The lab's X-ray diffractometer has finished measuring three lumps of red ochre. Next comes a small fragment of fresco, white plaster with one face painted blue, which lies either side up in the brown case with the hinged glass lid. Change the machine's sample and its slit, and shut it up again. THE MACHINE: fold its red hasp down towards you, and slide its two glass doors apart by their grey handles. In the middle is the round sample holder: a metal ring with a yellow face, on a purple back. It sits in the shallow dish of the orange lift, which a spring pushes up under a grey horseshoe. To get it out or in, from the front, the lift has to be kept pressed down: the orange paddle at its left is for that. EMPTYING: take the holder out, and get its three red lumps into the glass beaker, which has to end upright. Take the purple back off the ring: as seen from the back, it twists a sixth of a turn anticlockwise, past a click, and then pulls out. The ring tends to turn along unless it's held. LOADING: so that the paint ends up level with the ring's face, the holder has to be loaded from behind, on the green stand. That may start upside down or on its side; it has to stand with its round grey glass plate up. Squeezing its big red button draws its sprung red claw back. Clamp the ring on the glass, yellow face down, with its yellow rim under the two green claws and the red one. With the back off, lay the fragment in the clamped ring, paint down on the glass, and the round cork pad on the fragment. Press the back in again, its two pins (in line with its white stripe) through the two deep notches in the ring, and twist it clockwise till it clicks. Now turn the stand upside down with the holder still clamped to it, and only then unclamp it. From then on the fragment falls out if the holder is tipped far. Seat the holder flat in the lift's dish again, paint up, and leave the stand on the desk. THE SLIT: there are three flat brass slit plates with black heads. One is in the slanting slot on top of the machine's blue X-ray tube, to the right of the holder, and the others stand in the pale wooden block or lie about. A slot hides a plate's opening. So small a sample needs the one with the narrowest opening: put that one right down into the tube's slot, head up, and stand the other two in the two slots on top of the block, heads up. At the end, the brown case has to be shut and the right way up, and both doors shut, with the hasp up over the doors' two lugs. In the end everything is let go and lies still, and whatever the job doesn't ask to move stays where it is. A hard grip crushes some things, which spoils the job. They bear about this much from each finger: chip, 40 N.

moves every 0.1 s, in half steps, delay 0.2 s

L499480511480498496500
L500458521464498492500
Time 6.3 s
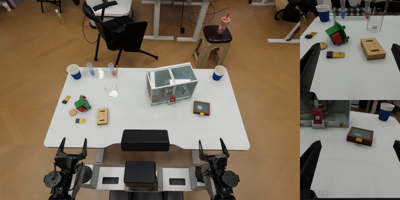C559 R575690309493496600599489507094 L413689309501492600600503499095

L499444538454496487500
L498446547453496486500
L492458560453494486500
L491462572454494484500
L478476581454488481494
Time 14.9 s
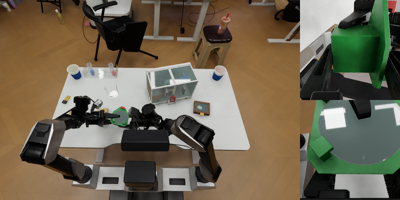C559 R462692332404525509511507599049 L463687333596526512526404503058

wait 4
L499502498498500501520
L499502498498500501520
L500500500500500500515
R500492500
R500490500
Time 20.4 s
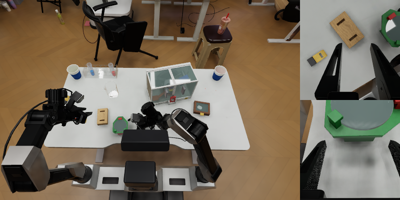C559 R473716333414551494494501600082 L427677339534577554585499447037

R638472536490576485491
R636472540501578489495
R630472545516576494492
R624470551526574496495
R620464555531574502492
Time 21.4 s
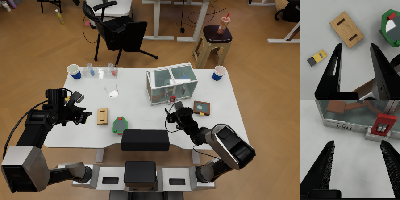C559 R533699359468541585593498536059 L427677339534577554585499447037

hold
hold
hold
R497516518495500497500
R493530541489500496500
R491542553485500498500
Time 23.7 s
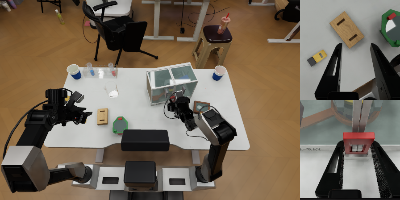C559 R537710378479548585597500524034 L427677339534577554585499447037

R498496501
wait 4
R502498490511500504490
R504498480522500504490
R505502472524500506490
R509504468521500506490
R512504468518502505490
R512510465512504505490
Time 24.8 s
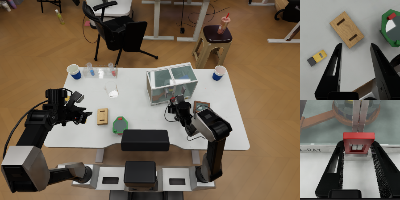C559 R537710376477535591597500525034 L427677339534577554585499447037

R509508474505504503490
R508506482
R507504486497502500514
R507502486496502501514
R504506489496500501510
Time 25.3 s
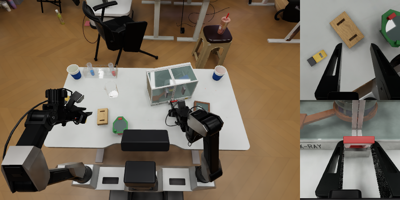C559 R538710373477525594597500524035 L427677339534577554585499447037

R502516490493500501500
R502514493494500500500
R502508496
R500506497
R502504499
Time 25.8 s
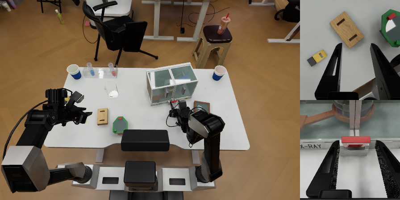C559 R539709372478525594597500523046 L427677339534577554585499447037

hold
R498494507493500498500
R496486514486500496500
R493462525489500499500
R493454528493500501500
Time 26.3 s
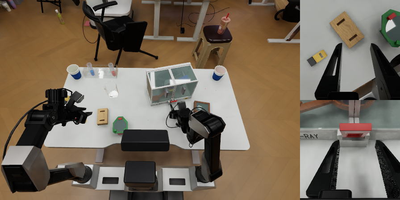C559 R539713371479533592597499523046 L427677339534577554585499447037

R494462527492500499500
R496464525489500499500
R497472518494500500470
R501478513501502502470
R501490507503500503482
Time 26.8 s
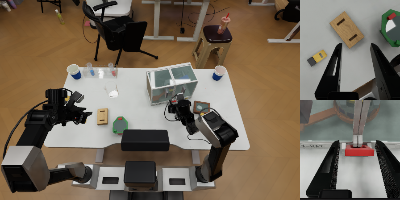C559 R537707375478544587597499524041 L427677339534577554585499447037

R498490504504500502484
R498492504501500502484
R500492506503500503484
R498494504
R498494504
R502504490
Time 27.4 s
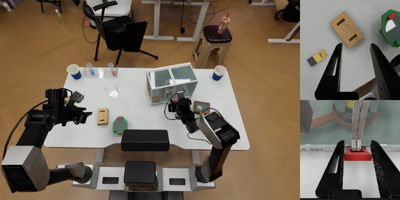C559 R537706376479544587597499524034 L427677339534577554585499447037

R506518476
R508532466
R511538461
R513550460495502497490
R514560461492502494490
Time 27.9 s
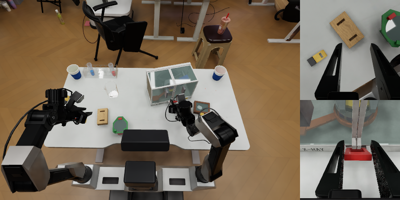C559 R538707374477539589597501524034 L427677339534577554585499447037

R512566465489500494490
R511570467486500493490
R512566471484500490490
R510562475481502490490
R511540479479502489504
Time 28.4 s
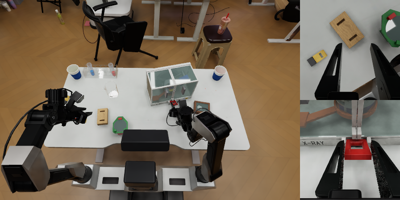C559 R538709371476532592597503524034 L427677339534577554585499447037

R507520483481500490500
R505498488484500490514
R505476493490500495500
R503476497
R500484503502502499491
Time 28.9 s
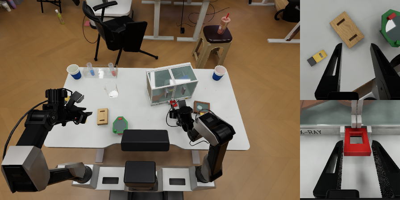C559 R539712369478542588597500524041 L427677339534577554585499447037

R502506496497500497490
R502510496497500497494
R502510496
R502510496
R502508496
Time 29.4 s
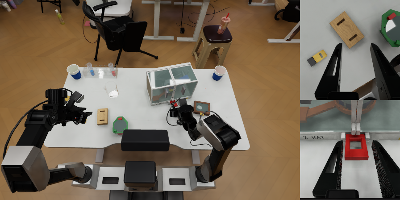C559 R539708369478541589597501524038 L427677339534577554585499447037

R502504496
hold
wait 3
R498502504498500501487
R497506508498500501487
R496508511498498501481
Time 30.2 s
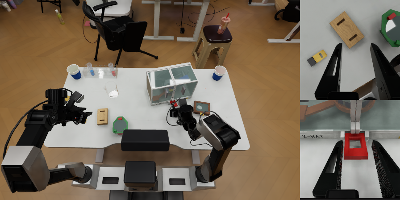C559 R539708369478541588597501524035 L427677339534577554585499447037

R495506512501498502487
R495502510501500502493
R498500504
R500508497
R502518493
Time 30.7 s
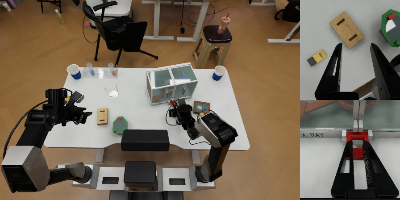C559 R538711370477543588597501525013 L427677339534577554585499447037

R502526490
R504534486
R502532487
R505536488
R503526492
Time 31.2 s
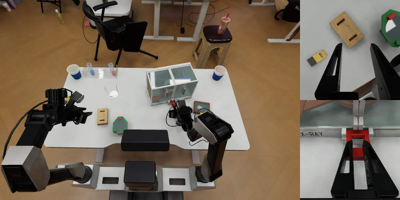C559 R539713370477540589597502524013 L427677339534577554585499447037

R502518493
R500478500
R498446507
R498452507
R496464511507500505500
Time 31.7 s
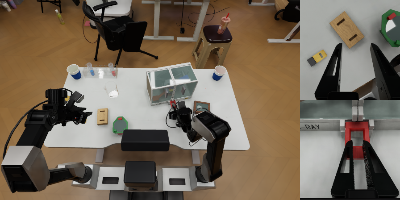C559 R539715368478544587597501524013 L427677339534577554585499447037

R500494503
hold
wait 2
R511450509512502514500 L546518513477510489500
R520400517524506524500 L592538523452522476500
R521362521535504531500 L618538543453526477500
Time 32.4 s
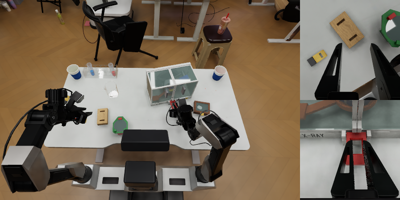C559 R539709369477541588597502524013 L428677339536577553584497447037

R512352519539498529500 L620526555464522484500
R512354514539494527505 L621500559487520488500
R512354505540492524505 L619488563501516489500
R517354495541492520505 L618476562513512491500
R518356487541492517500 L619466560522508491500
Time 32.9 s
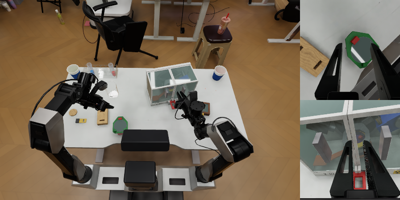C559 R541679372469511594594517529016 L455682351555580523572469438037

R520358474542492514500 L618452556528506489500
R522358467543492513500 L617444549531504486500
R524360455545490509500 L614434541533498487500
R526366448544490504500 L613428534534496484500
R527372437546492497506 L610416526535492480500
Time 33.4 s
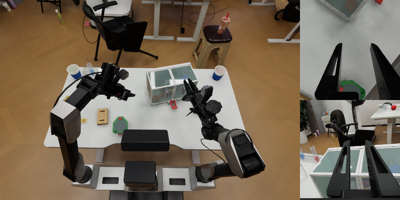C559 R545647367461476589588516544019 L482672364563569535567475430037

R526374427547494493506 L607412518536488477500
R527440455531498478505 L606406508533484471500
R528502486513502467500 L605406501530480468500
R525570531486506472500 L604424491526464463500
R521606554470510481500 L606442484521452460500
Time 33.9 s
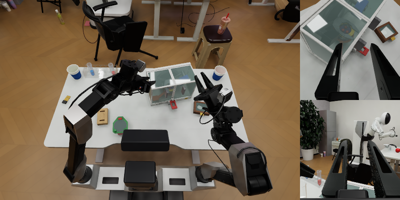C559 R550623354450453573585492553026 L507652371567543561573482434037

R515632559460510485505 L593516472509450474500
R512636553458508489505 L575582474499448487500
R513634542458508489500 L544628475494454508500
R513638533458508489500 L529646475494462521500
R513640521458508489500 L507642475495466528500
